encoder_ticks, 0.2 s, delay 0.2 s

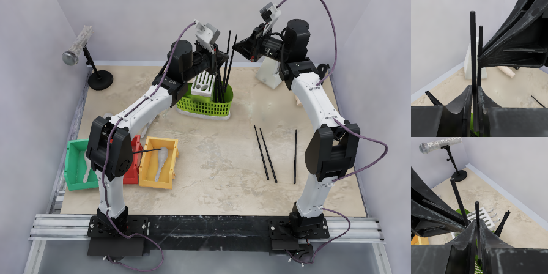R joints 8 107 100 1 -46 8, 511 -89 359, 56 83 -8, 80 -56 -20, 4. L joints -31 112 98 13 17 -5, 496 -50 331, 67 -74 -2, -74 -67 9, 6. Camera -152 11 975, 47 0 -88, 1 -100 0
2139,3268,3188,2060,1521,2134,4,1695,3328,3159,2198,2239,1994,6

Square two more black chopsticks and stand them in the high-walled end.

2136,3306,3055,2268,1513,2164,0,1689,3361,3043,2362,2222,2015,0
